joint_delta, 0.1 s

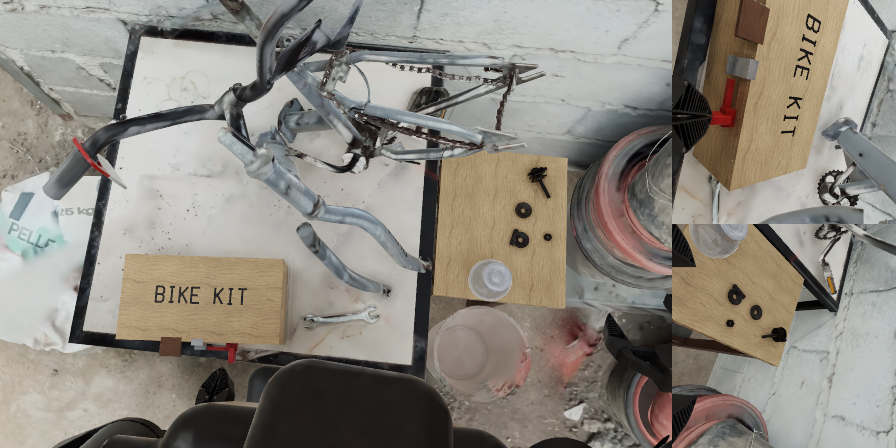R joints 35 -9 -56 -139 -4 41 73, 267 -444 171, 76 31 -58, 39 -92 1, 94. L joints 72 64 -38 -134 15 -38 57, 86 195 102, 83 -10 -55, 6 -96 26, 0. Camera 155 13 1051, 22 2 -98, 9 -100 0

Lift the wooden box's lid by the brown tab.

L499498500506499496499500
